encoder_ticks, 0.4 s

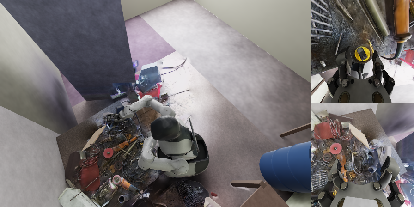R joints -18 -41 53 -109 -37 33 80, 562 -250 318, 80 10 -59, 12 -99 0, 121. L joints -33 -102 31 -111 -145 40 55, 282 -45 52, 40 7 -91, 17 -99 -1, 59. Camera 208 313 1713, -7 -45 -89, -99 14 0
1840,1581,2653,810,1624,2419,2959,121,1677,888,2397,787,404,2501,2668,59

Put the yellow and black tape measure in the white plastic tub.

1840,1581,2653,810,1624,2419,2959,121,1637,927,2373,761,387,2522,2667,35
